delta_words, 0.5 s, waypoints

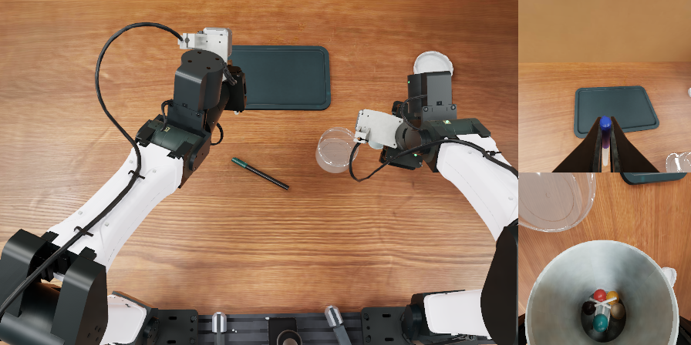R 261 787 347, -1 90 43, 22 -42 88, 63. L -57 666 422, 20 49 85, 98 -14 -15, 9. Camera 881, 0 95 32, 100 0 0

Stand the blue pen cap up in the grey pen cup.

R away 1 tipaway 0 close 41 L left 2 up 8 away 22 tipaway 2 cw 9 tipleft 8 close 9
